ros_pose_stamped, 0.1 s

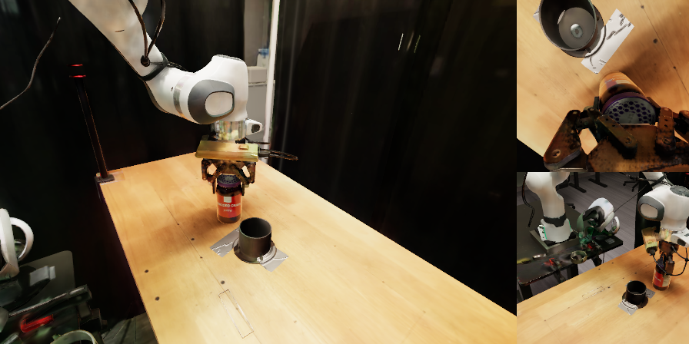R 579 228 86, -1 1 -100, -82 57 1, 76. Camera 307 -314 472, 50 73 -47, 84 -54 5
pose: {position: {x: 0.5786, y: 0.2283, z: 0.0859}, orientation: {x: 0.466, y: -0.885, z: -0.004, w: 0.002}}
gripper: {position: 0.0763}

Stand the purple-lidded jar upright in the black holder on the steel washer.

pose: {position: {x: 0.5794, y: 0.2279, z: 0.0859}, orientation: {x: 0.466, y: -0.885, z: -0.002, w: 0.005}}
gripper: {position: 0.0351}
